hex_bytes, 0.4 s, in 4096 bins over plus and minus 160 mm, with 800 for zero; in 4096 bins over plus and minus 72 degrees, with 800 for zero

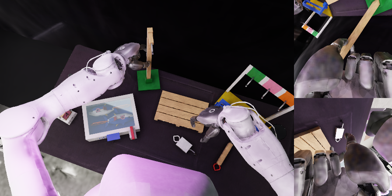R 224 919 174, -7 94 -34, 33 -30 -90, 62, tips -60 -58 199, -56 -132 199, -27 -77 97, -7 -80 91, 11 -88 81. L 6 808 458, 64 76 8, -14 1 99, 15, tips -46 82 191, -45 107 191, -27 77 97, -6 80 92, 12 87 83. Camera 1032, 0 94 34, 100 0 0

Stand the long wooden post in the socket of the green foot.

8008008008008008005098008008008008008008008008008008008008008008008307FE843800800800FFF800800800800800800800800800800800800800800800
